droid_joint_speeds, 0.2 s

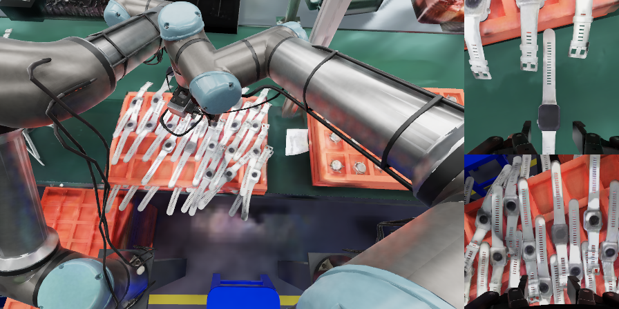R joints 119 -75 98 -112 -90 54, 432 86 164, 0 -1 -100, 43 91 -1, 50. L joints 76 -50 74 -114 -90 1, 742 250 68, 0 0 -100, 27 96 0, 53. Camera 72 -6 755, 39 1 -92, 2 -100 0

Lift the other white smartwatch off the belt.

[0.00, 0.00, 0.00, 0.00, 0.00, 0.00, 0.43, 0.00, 0.07, 0.06, -0.12, 0.00, 0.00, 0.40]
